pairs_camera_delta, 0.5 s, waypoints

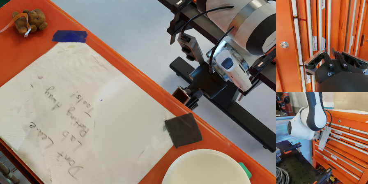R 54 68 829, -73 68 10, 28 17 94, 27. Camera 874, 0 -47 -88

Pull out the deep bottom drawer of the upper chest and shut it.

position x=-3 y=+7 z=+5 rotation rx=-2.3 ry=+2.5 rz=-0.8 grip=-1
